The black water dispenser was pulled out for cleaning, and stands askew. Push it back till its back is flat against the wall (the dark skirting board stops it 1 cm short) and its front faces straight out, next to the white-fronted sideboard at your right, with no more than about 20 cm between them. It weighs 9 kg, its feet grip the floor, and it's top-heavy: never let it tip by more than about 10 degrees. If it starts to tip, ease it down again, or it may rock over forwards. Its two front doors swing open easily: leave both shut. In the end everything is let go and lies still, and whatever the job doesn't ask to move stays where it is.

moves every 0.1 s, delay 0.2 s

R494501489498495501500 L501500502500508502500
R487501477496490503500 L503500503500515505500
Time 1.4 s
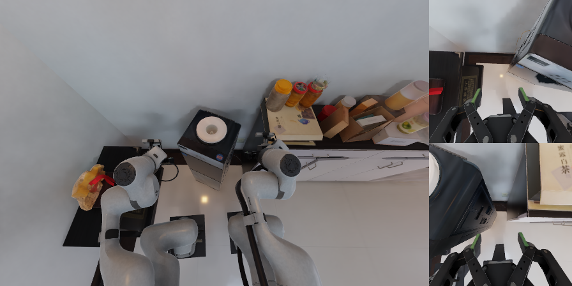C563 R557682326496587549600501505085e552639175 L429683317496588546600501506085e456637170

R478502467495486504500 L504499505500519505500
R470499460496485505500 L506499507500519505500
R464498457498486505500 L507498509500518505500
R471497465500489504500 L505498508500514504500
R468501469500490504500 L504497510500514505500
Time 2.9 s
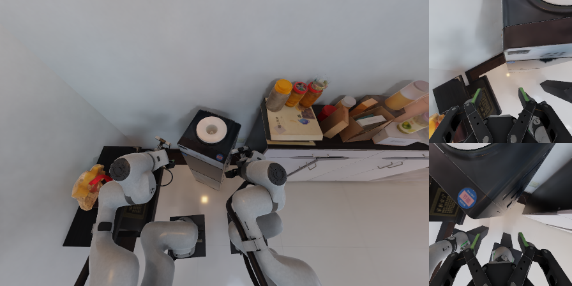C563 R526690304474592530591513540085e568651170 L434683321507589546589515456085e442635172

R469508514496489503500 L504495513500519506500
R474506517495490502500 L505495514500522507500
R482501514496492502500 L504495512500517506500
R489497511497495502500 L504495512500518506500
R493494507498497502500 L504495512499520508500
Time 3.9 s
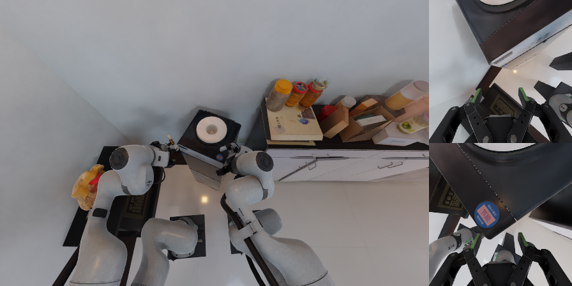C563 R515693309467592522585518550085e573639180 L439682327516589542554528420085e430631180

R498499501 L502496510499520508500
Re495497500 L502496510499522508500
Re494499499 L502496508499518507500
L501496508499512505500
R502501499 L500496506499507504500
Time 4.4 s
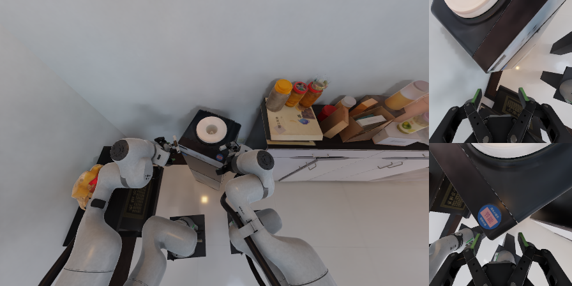C563 R514692309465591521584520551085e572639181 L441682329519591538530531410085e425629185

R503501499 L499496505499504503500
R503500499 L498496503499502503500
R502500499 L497496503499502502500
R502500499 L497497503499502502500
L498497503499502502500
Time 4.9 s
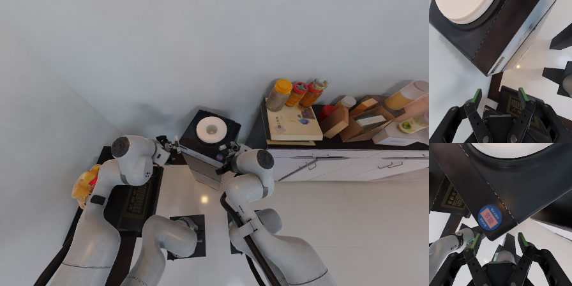C563 R514692309466592521584520551085e572638181 L441682330519591537525532409085e423628187

L498497503
L499498502
hold
hold
hold
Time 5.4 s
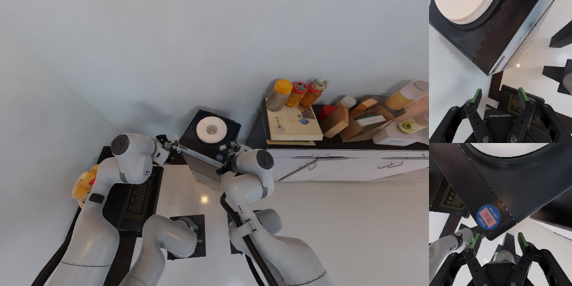C563 R514692309466592521584519551085e571638181 L441681331518592536523531408085e422628188

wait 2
R498500512
R496499525
R494500529
R493502529
R493504525
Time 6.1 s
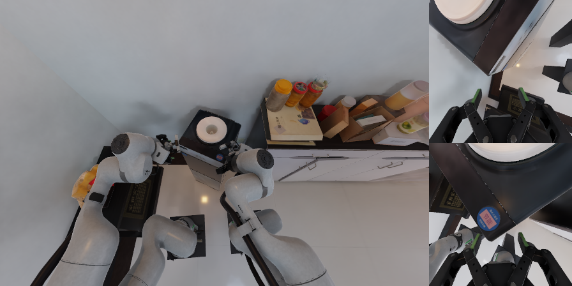C563 R514691312466591522584519551085e570636182 L441681331518592536523531408085e422628188

R494504522
R493502518500500500500
R493501516
R492501514
R491501513502500501500
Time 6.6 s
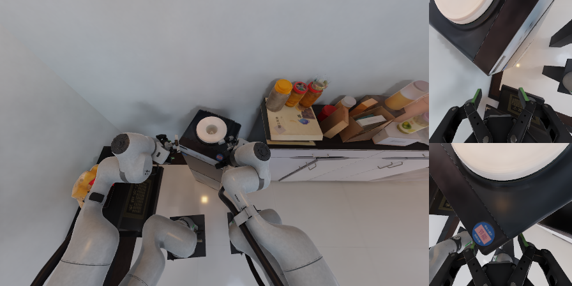C563 R513692318467592521584519551085e568631188 L441681331518592536523531408085e422628188

R490501514
R489501515
R488498516502500501500
R487495518
R485492520503501501500
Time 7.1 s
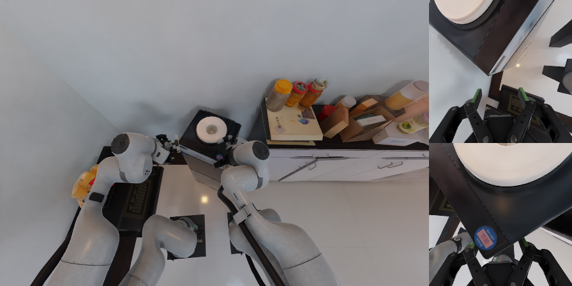C563 R511691319466591522584519551085e568630189 L441681331518592536523531408085e422628188

R483488523
R480485526503501500500
R478482529503501500500
R478482529503501500500
R480483528504501501500
R482484527505501501500
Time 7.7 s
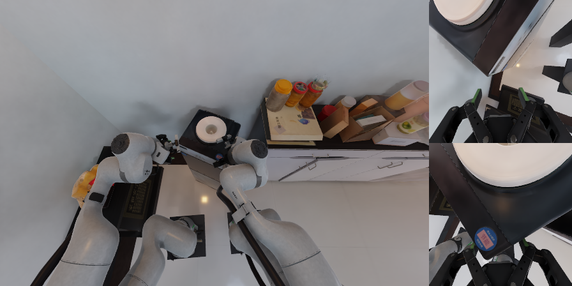C563 R510691319467592520584518551086e568628190 L441681331518592536523531408085e422628188

R484484526505502502500
R485485526505502502500
R485485526505502502500
R485485526505502502500
R485485526505502502500
R484484531505502502500
R482484537505502501500
R484484538505502501500
R487484539506502501500
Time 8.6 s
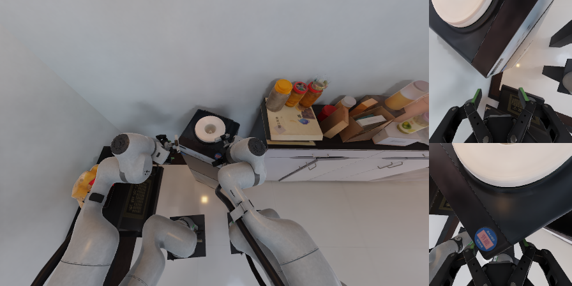C563 R509691319468593520584518551086e567627192 L441681331518592536523531408085e422628188

R492484540506502501500
R496485540506501502500
R500485541506500502500
R504486542506498502500
R508486544506496501500
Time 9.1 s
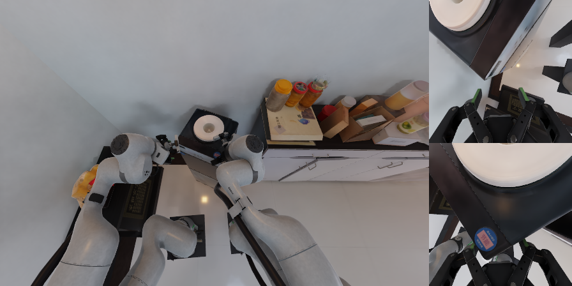C563 R508690321468593519583518553086e566625195 L441681331518592536523531408085e422628188

R510486546506495501500
R512486548506493500500
R513486550506492500500
R514486553506490499500
R513486555505490499500
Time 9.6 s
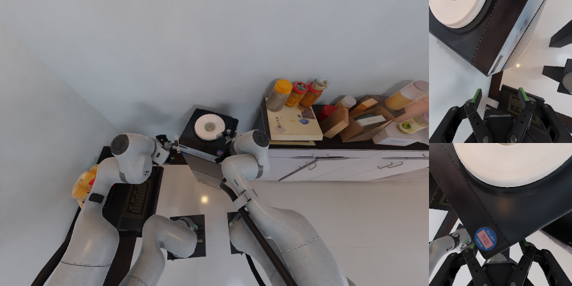C563 R514690325466593515577519560086e567623199 L441681331518592536523531408085e422628188

R513486556506488499500
R513487557505489499500
R513488557506488498500
R512489557505488498500
R512490558505488499500
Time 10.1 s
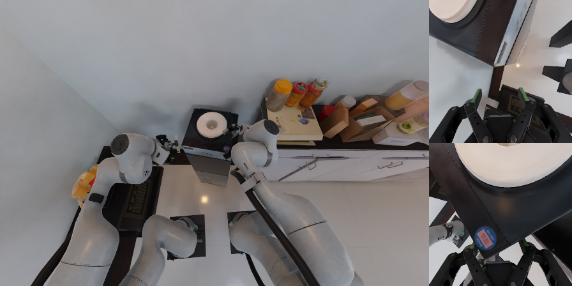C563 R523689333463593509566519573086e567619208 L441681331518592536523531408085e422628188

R513491559505487499500
R509491557505489499500 L511504501500496500500
R505492554504491499500 L521507500500492500500
R497492548505493499500 L534512501500490500500
R490492544504496499500 L542516501500489500500
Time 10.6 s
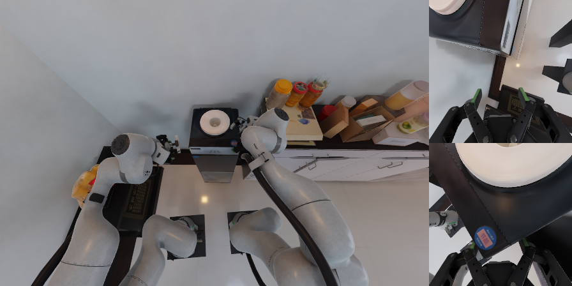C563 R534689342462592503553519583086e566615219 L442682331517592536524531408085e423628188

R485491540504498499500 L542517502500490499500
R484492535504500500500 L542518504500490498500
R485494532505500501500 L543519507499489498500
R486494529505501501500 L542519510499489497500
R489498527504501502500 L542521514498489497500
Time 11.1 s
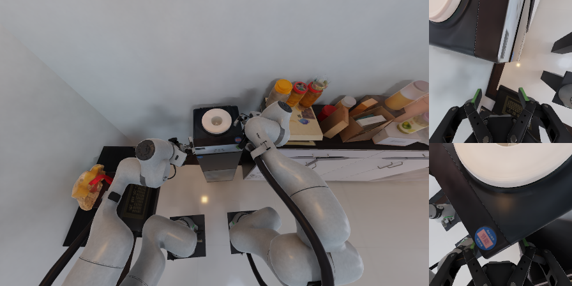C563 R538689346463593500548519586086e565614225 L457687330511592539534533412085e427626188

R491501526504501503500 L539521518498489497500
R490502526503501503500 L532519518498490497500
R492504523503500502500 L526517519498491497500
R491505521503500502500 L521515518498492497500
R488505519 L516511516498493497500
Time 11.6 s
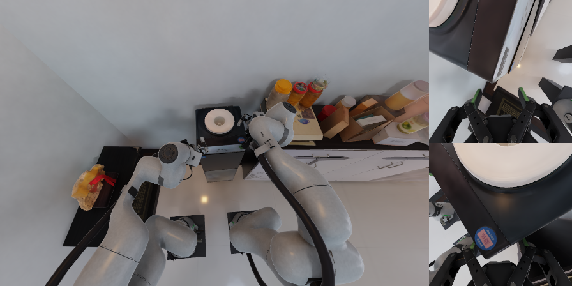C563 R544690346461592501547519586086e566614226 L469693332507591540543534416085e431623192

R484504515502501501500 L511507514498494497500
R480503512 L508504512498496497500
R478502509502502501500 L506502511498496497500
R478502506502503500500 L506500510498497497500
R479502503502504500500 L507500510498497497500
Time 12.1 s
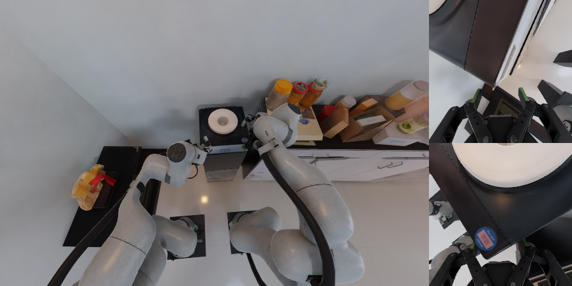C563 R547691347460592501548520586086e566614227 L472696334505591540546534418085e434620195

R480503500502505500500 L507500510498497497500
R480503499502505501500 L506501509498498497500
R480503499502504501500 L504501508
R481503499502503501500 L503501505
R481502500501503501500 L501501502
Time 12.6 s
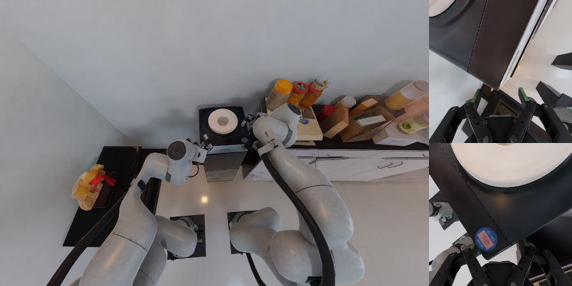C563 R547692346461592502549519585086e566614226 L473696336507592539549531418085e434619197

R481502500
R481502500 L500499497
R481502500 L500498497
R481502500 L499498497
R481502500 L499498497
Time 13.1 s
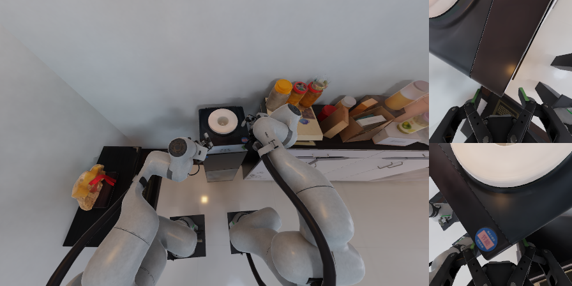C563 R547692346460592502550519585086e566614226 L473696337507592538549530418085e435618199

R481502500 L499498497
R481502500 L499498497
R481502500 L499498497
R481502500 L499498497
R481502500 L499499497
R481502500 L500500497
R481502500 L500501497
R481502500 L500502497
R481502500 L500503497
R481502500 L500502497
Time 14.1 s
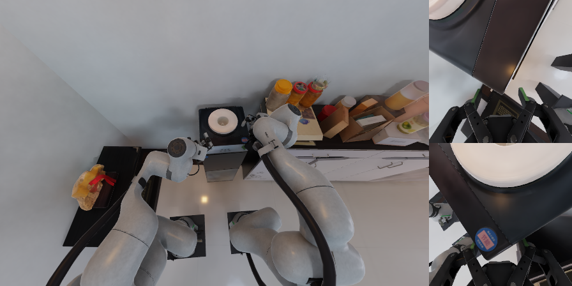C563 R547692346460592502550519585086e566614226 L473695337507592539549531419085e435619199

R481502500 L500501498
R481502500
R481502500
R481502500
R481502500
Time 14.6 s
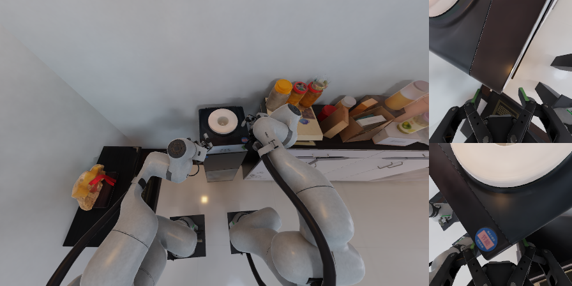C563 R547692346460592502550519585086e566614225 L473696336507592539549531418085e435619199

R487500493 L511497510500499501500
R494498486 L522495521500497501500
R497497483 L526494525500497501500
R505491473 L524494527500497501500
R513486465501501500500 L519497527
R517484462 L515500525
R521482461501500498500 L512499524
R522481461 L512499522
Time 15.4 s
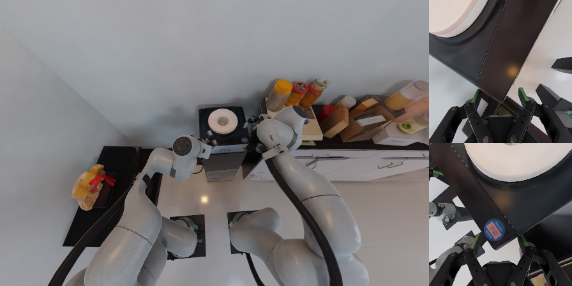C563 R549687340458591503549520585085e568616218 L479692340507591540550532419085e437617202

R519483464500500497500 L512498521500497500500
R516485469500500496500 L513498520
R514486474499500496500 L513497519
R510493484499500496500 L514497519500498499500
R507499492499501496500 L514498519
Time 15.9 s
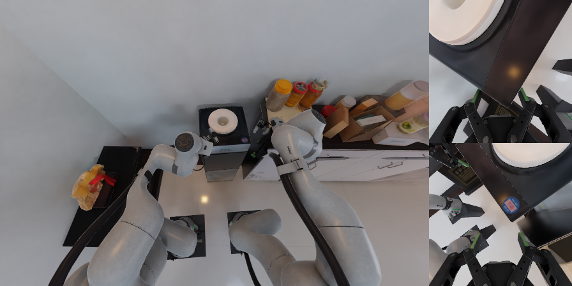C563 R556677328457590503547520586085e571620207 L480690343506591541550533420085e438616204

R506504497499501496500 L515499518
R505507499498502495500 L516500518500499500500
R505507499498502495500 L519501517
R505507499499502495500 L523501517500500499500
R503506500499501496500 L526501517
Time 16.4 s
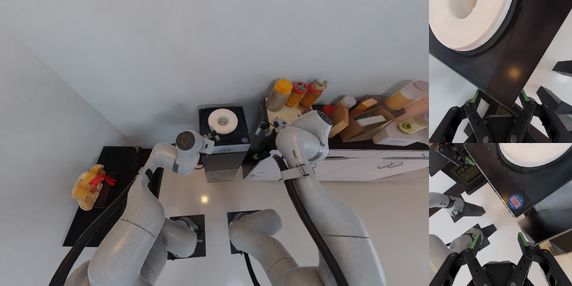C563 R557676326457590503547520586085e571621205 L481689344507591542550533420086e438616205

R501505500 L529500518
R500504500 L531500518
R499503501 L534499519
R498502501 L537498519500501500500
R498500502 L539497520
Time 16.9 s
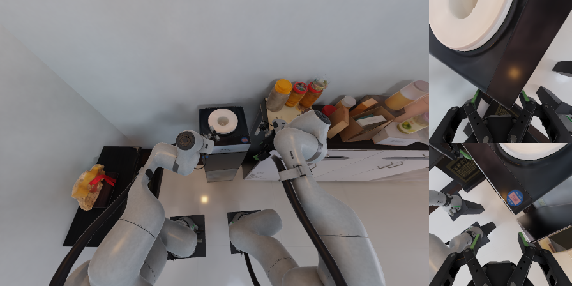C563 R558677325461592502548519586085e571621205 L481689344507591541551533420086e438616205

R499500502 L539498520
R499499502 L538498520
L536499520
L534499520
L533500520
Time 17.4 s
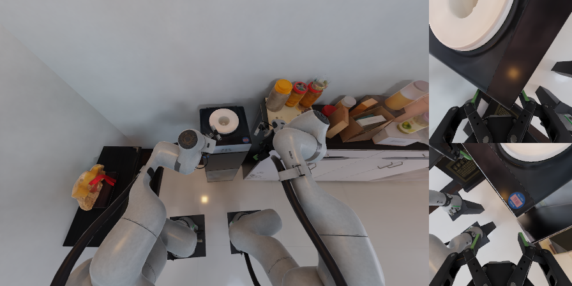C563 R557677325461592502548519586085e571621205 L483688344506591541551532420086e439615206

L532500520
L532500520
L532500520
L532500520
L537500520502501500500
L542500520502500499500
L543499525
L544499529502500500500
L538500531501501500500
L533501533501502500500
